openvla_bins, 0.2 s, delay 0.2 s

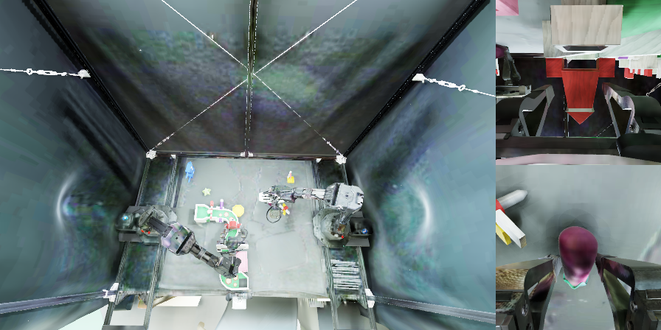R 132 198 1246, -2 37 93, -100 -2 -2, 32. L -74 321 1111, 0 -76 65, -100 -1 -2, 64. Camera 1226, 2 -45 -90

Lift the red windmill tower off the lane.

128 128 128 128 128 128 0 128 125 131 128 128 128 253
